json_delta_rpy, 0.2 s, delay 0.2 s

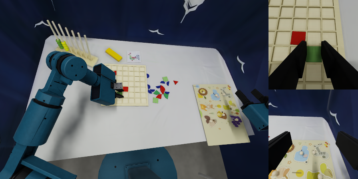R 378 -429 129, 93 -2 -37, -2 -100 -1, 72. L 456 102 22, -5 -57 -82, -100 8 1, 23. Camera 255 131 583, 35 -16 -92, -12 -99 12

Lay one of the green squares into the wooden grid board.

{"left": {"position": {"x": 0.0, "y": 0.3, "z": -0.4}, "rotation": {"roll": 0.0, "pitch": 0.1, "yaw": -0.4}, "grip": 0.49}}
